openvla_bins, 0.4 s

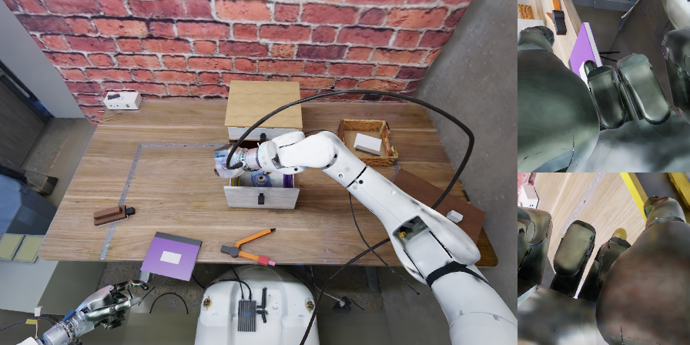R -80 -25 802, -2 14 99, 100 4 2, 31, tips 41 -140 240, 43 -180 240, 32 -140 150, 53 -143 143, 67 -149 120. L -322 338 691, 98 -17 13, -13 -4 99, 43, tips -9 141 240, -9 195 238, 4 149 142, 22 154 133, 41 162 118. Camera 833, 0 -52 -85

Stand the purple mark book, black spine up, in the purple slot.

128 128 128 128 128 128 91 128 128 128 128 128 128 128 128 128 128 128 128 128 128 128 128 131 157 67 137 71 106 128 129 128 128 127 128 128 128 128 128 128 128 128 128 128
